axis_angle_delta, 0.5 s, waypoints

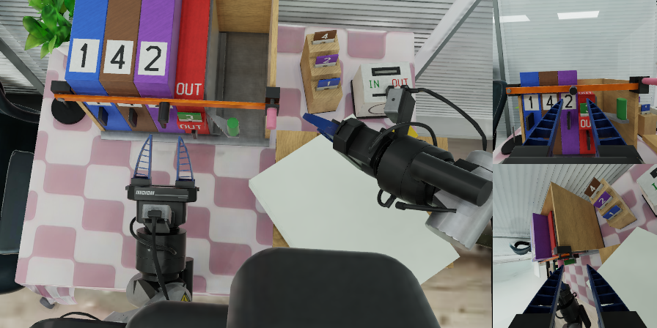R 385 -68 254, 53 64 -56, -15 -58 -80, 45. L 357 187 208, 95 -1 33, 0 -100 -1, 46. Camera 96 33 1106, 25 1 -97, 5 -100 0

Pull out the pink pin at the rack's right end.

right position: -1.3 4.1 1.0; rotation: 0.69 -0.57 0.45 12.0; gripper: 4.6
left position: 0.3 0.3 0.6; rotation: -0.41 -0.79 0.46 1.1; gripper: 4.5
